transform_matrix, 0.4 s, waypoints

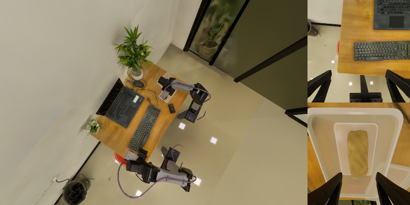R 287 -290 65, -2 -1 -100, 99 -14 -2, 55. L 274 290 311, 45 -1 -89, -1 -100 0, 90. Camera 259 74 1307, 8 -17 -98, -89 -46 1
right matrix: 0.137 0.990 -0.023 0.287 0.990 -0.138 -0.009 -0.290 -0.012 -0.021 -1.000 0.065; gripper: 0.055
left matrix: 0.893 -0.012 0.450 0.274 -0.010 -1.000 -0.007 0.290 0.450 0.002 -0.893 0.311; gripper: 0.090

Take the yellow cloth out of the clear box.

right matrix: 0.133 0.991 -0.018 0.284 0.991 -0.133 0.005 -0.287 0.002 -0.018 -1.000 0.016
